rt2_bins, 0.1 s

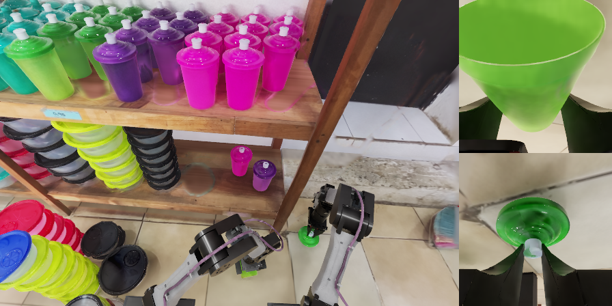R 328 -358 -127, -8 3 -100, -31 -95 -1, 21. L 171 -65 -135, 13 8 -99, 22 -97 -5, 69. Camera -55 33 849, 66 0 -75, 4 -100 3

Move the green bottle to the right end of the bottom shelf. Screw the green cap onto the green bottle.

0 109 131 140 128 128 141 255 131 134 132 133 111 123 174
